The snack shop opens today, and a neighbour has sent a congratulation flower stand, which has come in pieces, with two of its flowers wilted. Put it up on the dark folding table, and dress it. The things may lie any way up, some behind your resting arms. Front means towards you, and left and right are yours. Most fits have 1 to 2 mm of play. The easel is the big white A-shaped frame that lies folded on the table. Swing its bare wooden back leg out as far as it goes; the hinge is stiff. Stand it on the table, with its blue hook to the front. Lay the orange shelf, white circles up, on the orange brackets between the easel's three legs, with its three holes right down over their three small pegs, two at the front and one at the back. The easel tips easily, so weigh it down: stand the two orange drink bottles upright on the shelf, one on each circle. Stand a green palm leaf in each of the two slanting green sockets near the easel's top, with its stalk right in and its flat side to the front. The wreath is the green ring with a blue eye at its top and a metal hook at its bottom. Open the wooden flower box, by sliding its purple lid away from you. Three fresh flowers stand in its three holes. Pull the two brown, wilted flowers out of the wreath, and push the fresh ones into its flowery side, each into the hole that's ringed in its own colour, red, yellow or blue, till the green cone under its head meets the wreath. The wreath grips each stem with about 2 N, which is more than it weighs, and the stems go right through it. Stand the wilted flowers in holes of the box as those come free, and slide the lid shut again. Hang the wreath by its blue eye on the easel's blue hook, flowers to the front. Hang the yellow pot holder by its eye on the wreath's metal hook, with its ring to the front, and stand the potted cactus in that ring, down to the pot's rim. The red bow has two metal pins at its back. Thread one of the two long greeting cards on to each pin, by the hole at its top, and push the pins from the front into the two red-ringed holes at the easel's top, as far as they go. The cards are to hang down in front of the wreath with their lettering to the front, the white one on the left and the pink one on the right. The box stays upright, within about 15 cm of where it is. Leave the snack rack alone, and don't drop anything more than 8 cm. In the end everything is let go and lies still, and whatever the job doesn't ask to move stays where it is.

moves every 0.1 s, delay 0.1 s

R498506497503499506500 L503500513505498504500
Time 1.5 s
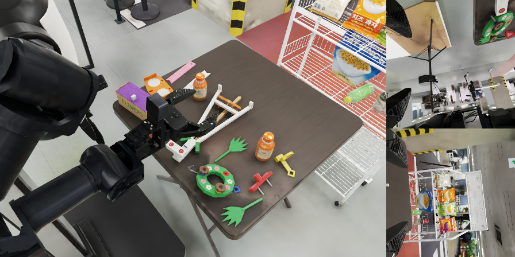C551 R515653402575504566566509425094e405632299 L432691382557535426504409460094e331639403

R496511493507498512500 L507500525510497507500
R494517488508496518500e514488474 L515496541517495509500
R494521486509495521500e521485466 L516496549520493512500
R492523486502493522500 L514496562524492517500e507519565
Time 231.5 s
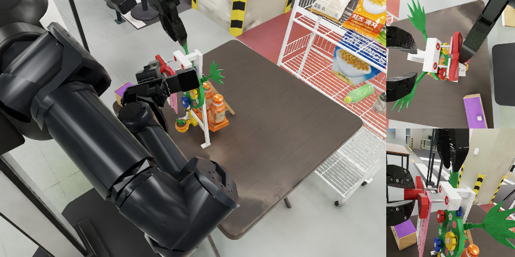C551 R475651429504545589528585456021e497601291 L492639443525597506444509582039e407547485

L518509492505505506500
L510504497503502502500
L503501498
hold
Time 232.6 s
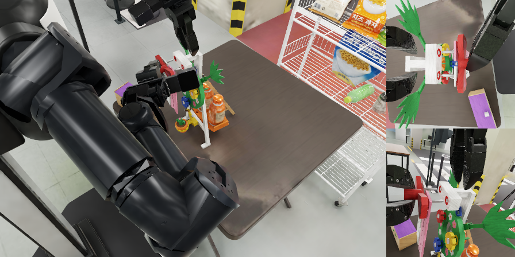C551 R475651429504545589528585456021e497601291 L498645441519598511449500586039e420551477

L502514502e504518505
L502513500
L502507501499500500461
L501503500500500500461
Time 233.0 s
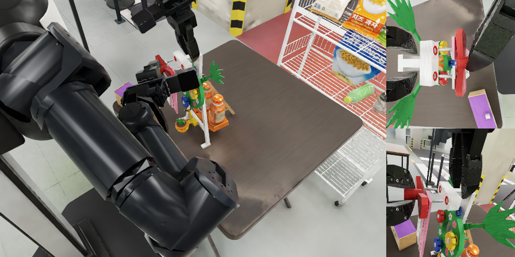C551 R475651429504545589528585456021e497601291 L499650442519598511449500586036e421556479

L500501500500500501469
L500501500500500501486e500507502
L500501500500500500485e500507503
L500501500500500500485
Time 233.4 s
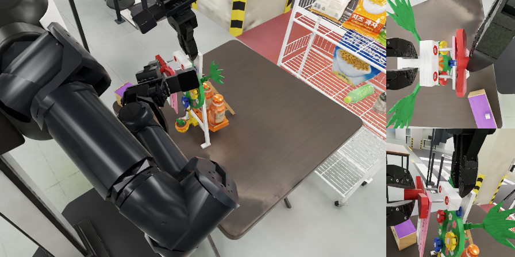C551 R475651429504545589528585456021e497601291 L499651442518598511449500586016e421557479

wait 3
R501499501
R502499502
R504499503
R506499504
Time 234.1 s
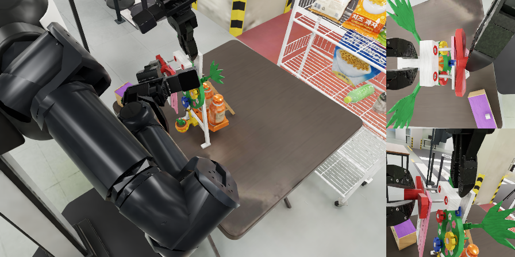C551 R476651429504545589528585456021e498601291 L499651442518598511449500586016e421558479

R504499504
R504498504
R505499504
R505498504
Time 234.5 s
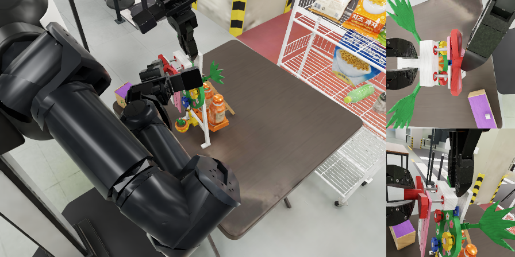C551 R477651430504545589528585456021e498601292 L499651442518598511449500586016e421558479

R506499504
R506499504
R505499504
R506499504
